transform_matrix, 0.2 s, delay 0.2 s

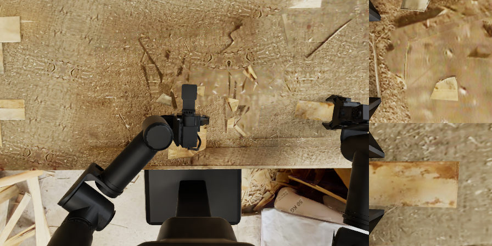R 261 -490 2, -1 1 -100, -99 12 1, 77. L 250 12 -10, 9 -1 -100, -5 -100 0, 102. Camera 316 6 865, -10 2 -99, -2 -100 -2
right matrix: -0.118 -0.993 -0.005 0.261 -0.993 0.118 0.008 -0.490 -0.007 0.006 -1.000 0.002; gripper: 0.077
left matrix: 0.994 -0.052 0.095 0.250 -0.051 -0.999 -0.005 0.012 0.095 0.000 -0.995 -0.010; gripper: 0.102

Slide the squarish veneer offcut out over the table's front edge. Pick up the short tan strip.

right matrix: -0.116 -0.993 0.002 0.262 -0.993 0.116 -0.001 -0.491 0.001 -0.002 -1.000 0.005; gripper: 0.050
left matrix: 0.992 0.092 0.091 0.209 0.091 -0.996 0.007 0.026 0.092 0.002 -0.996 -0.011; gripper: 0.101
